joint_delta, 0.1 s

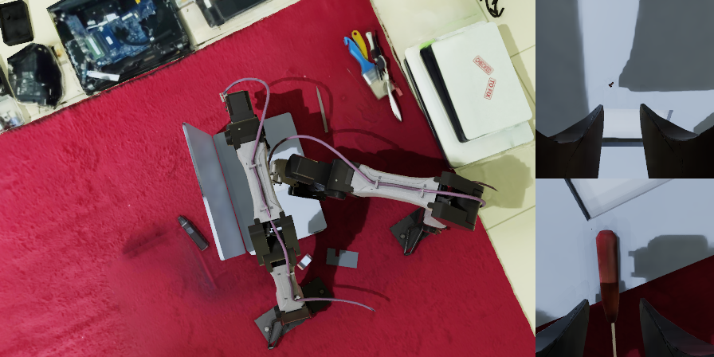R joints 40 94 63 -38 -3 -7, 251 -2 61, 24 27 -93, 74 -67 0, 41. L joints -19 128 113 -68 0 -6, 405 78 72, 12 -4 -99, -22 -98 1, 29. Camera 188 153 1461, 10 -5 -99, -56 -83 -1

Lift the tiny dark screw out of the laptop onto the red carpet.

R504489505499494496501 L503502493502495498499
